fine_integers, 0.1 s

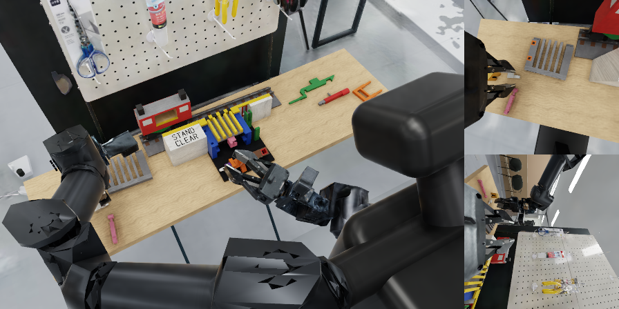R 376 101 301, 78 57 28, 57 -82 6, 35. L 518 407 160, 4 0 -100, -98 -20 -4, 27. Camera -75 335 1080, 50 -26 -83, -45 -89 0
37609,10053,30083,-15595,-5681,-21195,3491,51810,40683,15963,-24124,19718,-568,2694

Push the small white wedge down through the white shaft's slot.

37549,10310,30205,-15511,-5449,-21261,3568,52097,41454,16045,-24331,19708,-212,2760
